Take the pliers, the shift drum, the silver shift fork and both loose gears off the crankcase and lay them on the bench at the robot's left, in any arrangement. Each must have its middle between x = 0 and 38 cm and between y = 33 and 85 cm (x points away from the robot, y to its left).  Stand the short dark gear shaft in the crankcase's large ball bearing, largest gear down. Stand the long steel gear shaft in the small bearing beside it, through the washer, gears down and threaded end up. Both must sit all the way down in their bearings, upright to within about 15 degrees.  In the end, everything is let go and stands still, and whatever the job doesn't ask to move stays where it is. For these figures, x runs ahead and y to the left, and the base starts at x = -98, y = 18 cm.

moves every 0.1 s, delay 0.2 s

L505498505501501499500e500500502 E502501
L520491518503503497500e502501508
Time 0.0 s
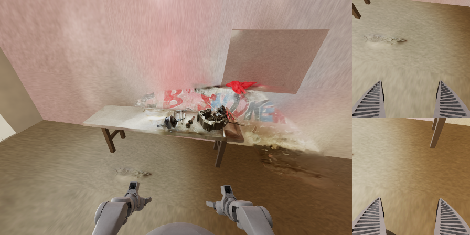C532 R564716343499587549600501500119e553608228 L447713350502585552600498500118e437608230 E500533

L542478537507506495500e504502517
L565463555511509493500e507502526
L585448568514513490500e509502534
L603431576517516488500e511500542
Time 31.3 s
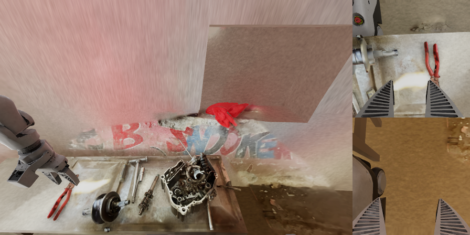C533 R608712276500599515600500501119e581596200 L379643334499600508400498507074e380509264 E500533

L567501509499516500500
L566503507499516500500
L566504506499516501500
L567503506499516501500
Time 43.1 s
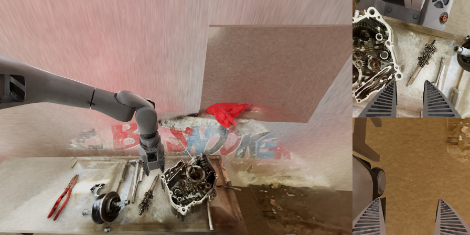C533 R608712276500599515600500501119e581596200 L477641345498600502403498474059e416506310 E500533

L567507502498496500500
L558511501e557508511
L548514500e552507506
L532509502
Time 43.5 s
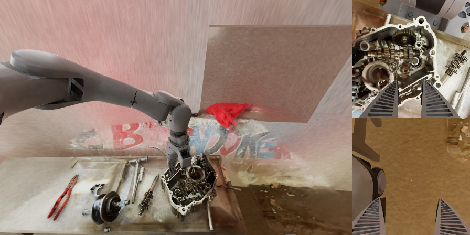C533 R608712276500599515600500501119e581596200 L504643347498600499406498467052e437510319 E500533

L521507500
L510504500
L504501500e508497499
Le505495499
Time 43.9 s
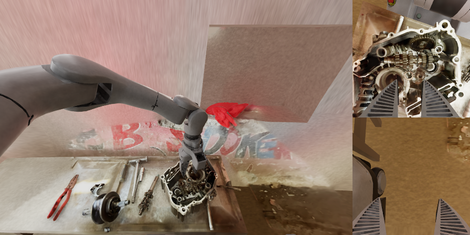C533 R608712276500599515600500501119e581596200 L515647347498600499405497468052e450513320 E500533

L501497502
L502498500
L501498499
hold
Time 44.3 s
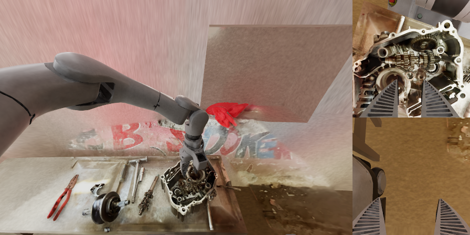C533 R608712276500599515600500501119e581596200 L515647347498600499406497467052e452512320 E500533

L501504500
L502510499
L501522499
L500531499
L500528498e511514501
L500522498e510510500
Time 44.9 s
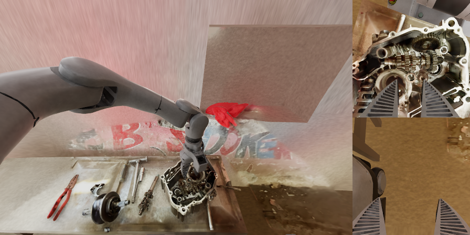C533 R608712276500599515600500501119e581596200 L516652347498600499405498467052e453515320 E500533

L501515499
L500512498
L500507499
L499503500
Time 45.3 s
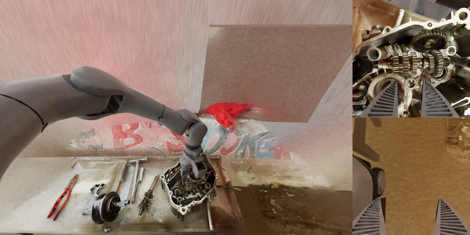C533 R608712276500599515600500501119e581596200 L516660347498600499405498467052e456519321 E500533

hold
hold
L499501500500500500465
L499501500500500500465
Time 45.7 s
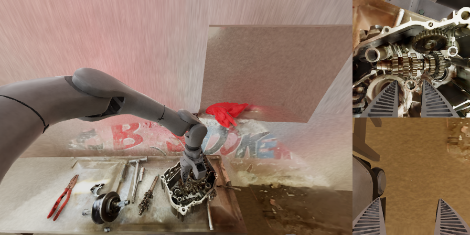C533 R608712276500599515600500501119e581596200 L516661347498600498405498467052e457520321 E500533

L499501500500500500485
L500501500500500500491
L500501500500500500491
L500501500500500500491
